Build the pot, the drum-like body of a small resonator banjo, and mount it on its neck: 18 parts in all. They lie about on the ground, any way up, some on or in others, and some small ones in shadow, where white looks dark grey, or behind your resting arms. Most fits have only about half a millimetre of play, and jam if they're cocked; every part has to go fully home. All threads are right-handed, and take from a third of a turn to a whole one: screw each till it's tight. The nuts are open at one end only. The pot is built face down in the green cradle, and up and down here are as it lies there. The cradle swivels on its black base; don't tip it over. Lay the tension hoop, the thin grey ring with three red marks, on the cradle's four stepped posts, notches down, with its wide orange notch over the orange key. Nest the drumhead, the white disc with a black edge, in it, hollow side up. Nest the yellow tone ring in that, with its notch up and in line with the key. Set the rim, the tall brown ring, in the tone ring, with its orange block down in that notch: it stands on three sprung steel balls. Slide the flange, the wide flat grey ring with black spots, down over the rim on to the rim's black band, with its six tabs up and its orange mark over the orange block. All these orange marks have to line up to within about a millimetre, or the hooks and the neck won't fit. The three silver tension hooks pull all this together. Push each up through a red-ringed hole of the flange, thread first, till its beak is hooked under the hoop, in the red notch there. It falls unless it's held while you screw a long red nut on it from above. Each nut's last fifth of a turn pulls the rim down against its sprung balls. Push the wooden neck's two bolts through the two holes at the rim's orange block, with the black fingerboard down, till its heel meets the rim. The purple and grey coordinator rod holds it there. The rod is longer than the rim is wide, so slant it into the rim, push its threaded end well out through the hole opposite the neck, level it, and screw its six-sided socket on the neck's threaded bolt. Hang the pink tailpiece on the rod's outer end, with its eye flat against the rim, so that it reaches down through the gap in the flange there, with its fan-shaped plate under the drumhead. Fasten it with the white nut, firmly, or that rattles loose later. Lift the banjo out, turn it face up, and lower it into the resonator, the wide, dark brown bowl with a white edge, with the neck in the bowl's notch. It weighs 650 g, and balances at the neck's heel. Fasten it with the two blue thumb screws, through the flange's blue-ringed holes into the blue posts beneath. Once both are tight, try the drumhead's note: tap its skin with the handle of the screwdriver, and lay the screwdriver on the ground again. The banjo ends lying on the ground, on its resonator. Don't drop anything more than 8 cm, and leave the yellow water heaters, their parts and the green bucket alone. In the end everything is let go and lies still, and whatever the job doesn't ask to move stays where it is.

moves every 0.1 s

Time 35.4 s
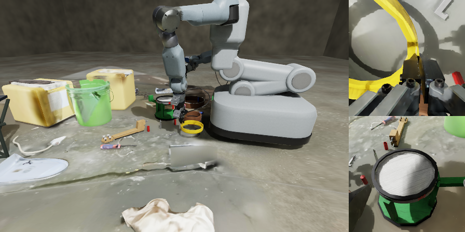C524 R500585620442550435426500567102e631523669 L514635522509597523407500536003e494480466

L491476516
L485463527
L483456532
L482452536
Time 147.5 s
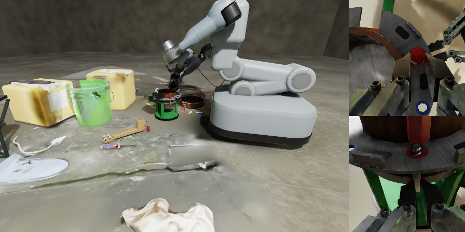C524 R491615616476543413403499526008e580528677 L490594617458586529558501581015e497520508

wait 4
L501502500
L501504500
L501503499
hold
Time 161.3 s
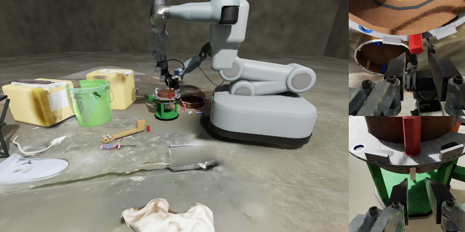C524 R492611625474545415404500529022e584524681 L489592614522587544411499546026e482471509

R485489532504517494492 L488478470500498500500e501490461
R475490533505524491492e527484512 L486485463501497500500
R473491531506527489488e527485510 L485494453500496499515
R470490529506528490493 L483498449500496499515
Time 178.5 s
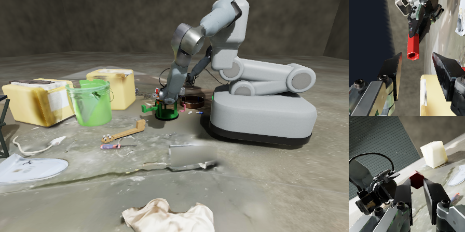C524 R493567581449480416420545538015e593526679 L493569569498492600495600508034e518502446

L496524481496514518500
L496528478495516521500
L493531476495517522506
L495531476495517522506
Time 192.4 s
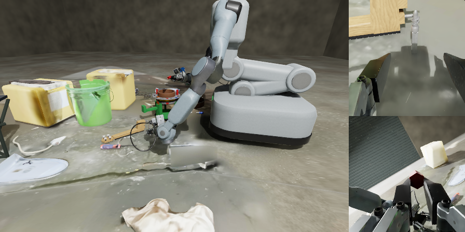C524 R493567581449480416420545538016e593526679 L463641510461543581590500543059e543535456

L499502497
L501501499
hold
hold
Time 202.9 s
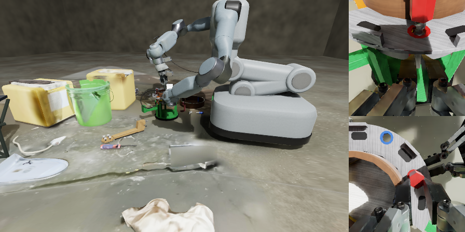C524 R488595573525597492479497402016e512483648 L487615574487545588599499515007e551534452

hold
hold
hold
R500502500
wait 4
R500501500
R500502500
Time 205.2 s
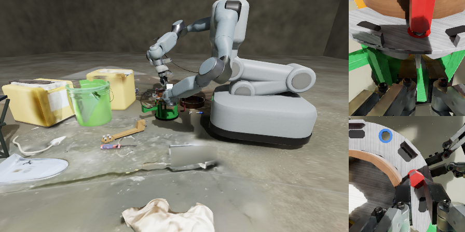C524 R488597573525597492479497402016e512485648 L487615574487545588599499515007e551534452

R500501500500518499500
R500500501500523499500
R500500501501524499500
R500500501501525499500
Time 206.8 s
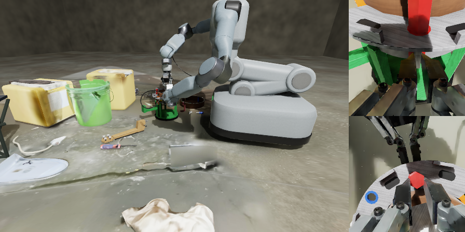C524 R488598573501596471400502505016e525487667 L487615574487546588599499515007e551534452

R499500506502518501500e483455490
R500501506502520501500
R500501505502522500500
R501501504502523500500e495489495
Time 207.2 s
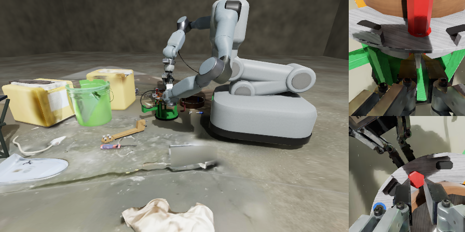C524 R487598573492596473407502536016e521477665 L487615574487545588599499515007e551534452

R501501504502524500500e498497498
R501501504502524500500
R501501503501524500500
R501501502500524500500
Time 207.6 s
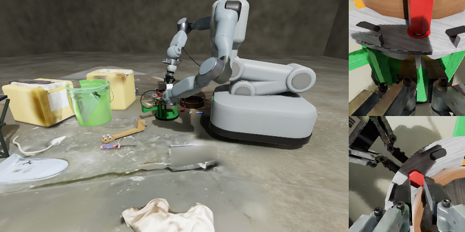C524 R488598573483596479425501566016e521480664 L487615574487545588599499515007e551534452

R501502502500524500500e497503495
R501502502501525499500e492498491
R501501503502524499500
R501501502501524500500
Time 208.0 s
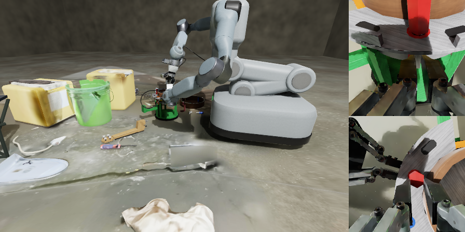C524 R488598573478597487454502589016e520482662 L488615574487545588599499515007e551534452

R501502502501524500500
R501502501501525500500
R501502501500525499500
R501502501500525499500
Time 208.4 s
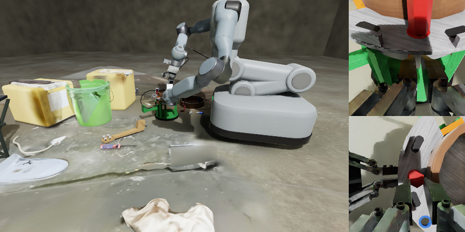C524 R488598573475597496488501599016e520489659 L488615574487545588599499515007e551534452

R501502501500525499500
R501502500501525499500e501523490
R501502500501525499500e500521488
R500502500500525499500
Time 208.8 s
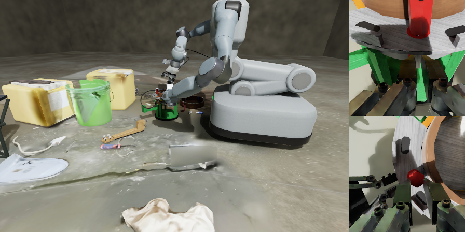C524 R488598573475597505524501597016e519497654 L488615574487545588599499515007e551534452

R500502500500525499500
R500502500500524500500
R500502500500523500500e494504486
R500502500500513499500e495499492
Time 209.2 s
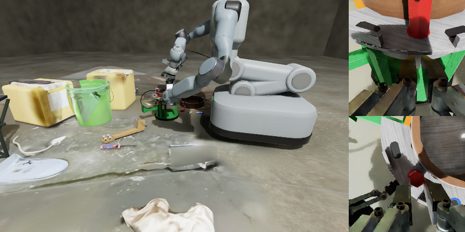C524 R488598573479597513553501585016e518500649 L488615574487545588599499515007e551534452

R500501501500503499500
hold
hold
R500501501500507500500
R500501501500514501500
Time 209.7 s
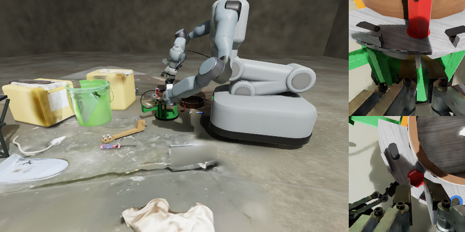C524 R488598573479597514559501580016e517501648 L487615574487545588599499515007e551534452

R500501500501517501500
R500501500501518501500
R500501500500518501500
R500501500500517501500
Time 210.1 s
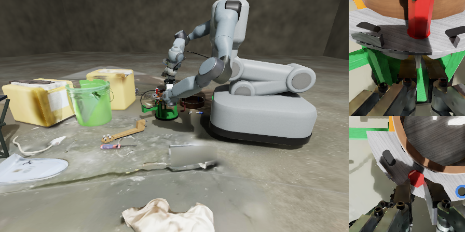C524 R488598573481596519576502565016e516503644 L487615574487545588599499515007e551534452

R500501500500509500500
hold
hold
hold
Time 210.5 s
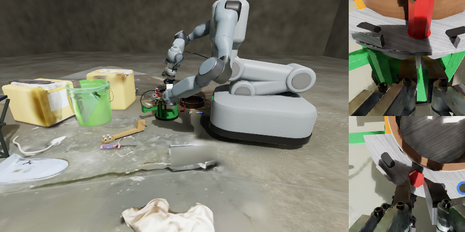C524 R488598573483596521581502559016e516503643 L487615574487545588599499515007e551534452

R500501500500501500514
R500501500500501500514
R500500500500500500511
hold
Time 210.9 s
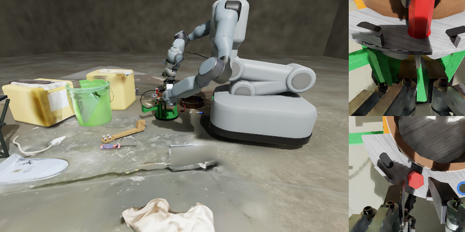C524 R488599573483596521581501559029e516503643 L487615574487545588599499515007e551534452

hold
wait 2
R499489500500493500500
R499480500500486500500
R498485501499476501500
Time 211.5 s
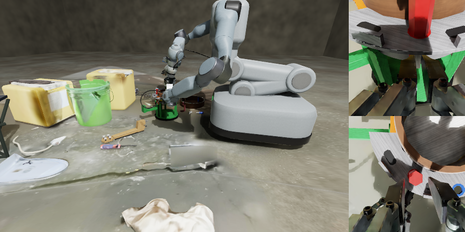C524 R488595573480596518571501570029e516500646 L487615574487545588599499515007e551534452

R499494501499468500500
R502499504500463500500
R500498503500461501500
R501499504500460501500
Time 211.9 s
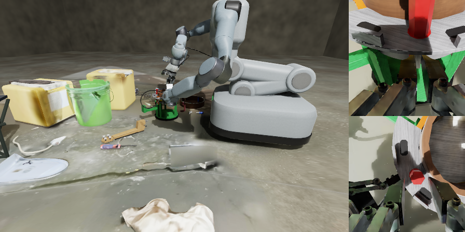C524 R488594573474596504525502597029e518494655 L487615574487545588599499515007e551534452

R500499504500461500500
R499499505501461500500
R497499505501461501500
R498499505500461501500
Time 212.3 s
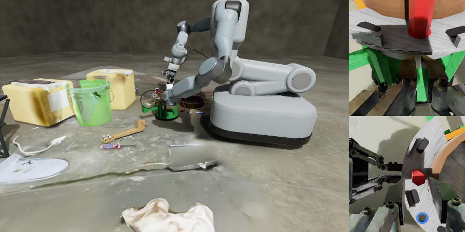C524 R488594573476596488466503594029e520484662 L487615574487545588599499515007e551534452

R498499506500462501500e506477513
R498499506501462501500e502475507
R497500506501462501500
R495500506501462501500
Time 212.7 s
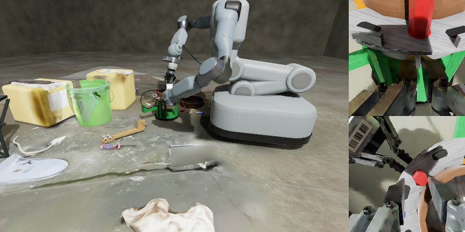C524 R489594572484596477424503565029e521475665 L487615574487545588599499515007e551534452

R495500506501462501500
R495500505502462501500e483460475
R495500504501462501500e481460468
R493500507502461502500
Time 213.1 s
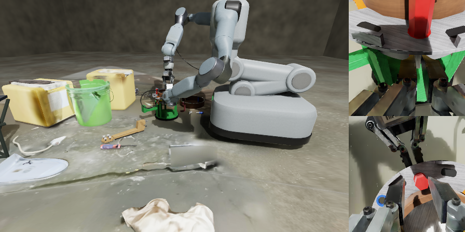C524 R489594572501596471400503506029e516461656 L487615574487545588599499515007e551534452

R493501508502462502500
R494500504501462502500
R495500503500463502500e492504486
R495500503500470501500e496512495
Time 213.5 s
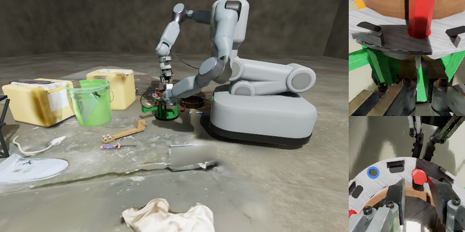C524 R489594574513596476411501454029e512457647 L487615574487545588599499515007e551534452

R496500498499477500500
R497499497500487501500
R497499498500496501500e500504500
Re501504505
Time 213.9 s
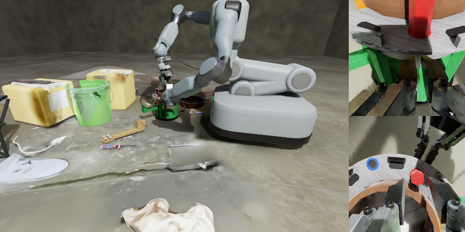C524 R488594574517596479420501440029e511459645 L487615574487545588599499515007e551534452

hold
hold
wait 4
R500504500
R500507499
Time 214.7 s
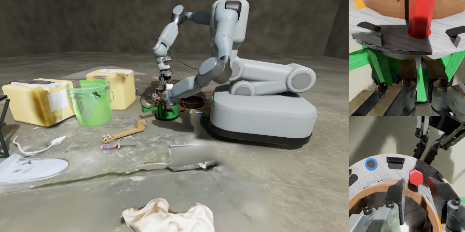C524 R488595574517596478420500440029e511461646 L487615574487545588599499515007e551534452

R501508498500499500500
R501508499e501517507
R501508499e503520510
R501508497
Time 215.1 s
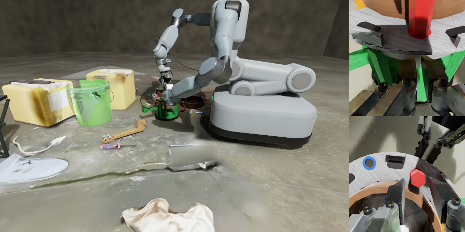C524 R488598574517596479420500439029e511466648 L487615574487545588599499515007e551534452

R500504497
hold
Re501505503
R500500499500499500495e501505503
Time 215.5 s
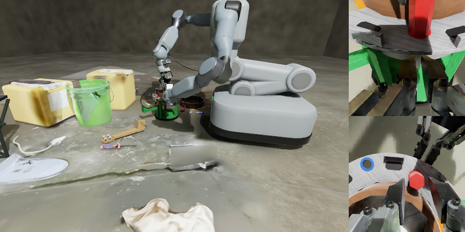C524 R488599573517596479421500439028e511467648 L487615574487545588599499515007e551534452

R501500499500500500495
R500500500500500500491
R501500500500500500491
R501500500500500500491
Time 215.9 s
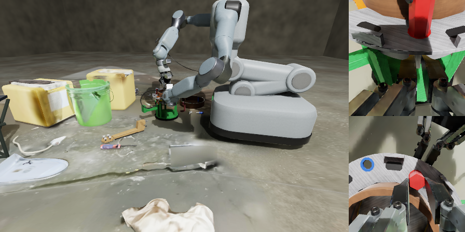C524 R488599573517596479421500439018e511468648 L487615574487545588599499515007e551534452

R500500500500500500491
R500500500500500500492
R500500500500500500493
R500500500500500500495
